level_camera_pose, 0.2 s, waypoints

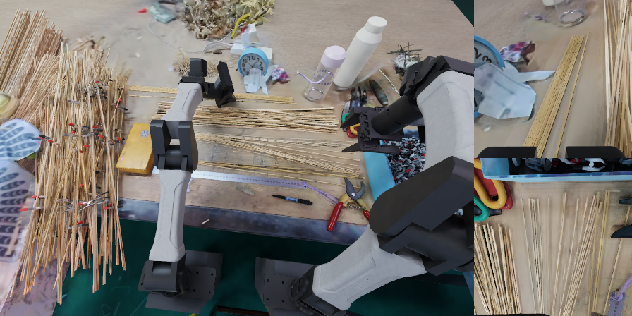R 310 455 299, 1 98 19, -9 19 -98, 73. L -18 587 577, 83 44 34, 24 26 -93, 2. Camera 598, 0 89 46, 100 0 0
R577614325501598519491519402073 L496647394583544534524526407002

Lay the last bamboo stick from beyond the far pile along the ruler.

R577614325501598519491519402074 L495648393582548531510542410000
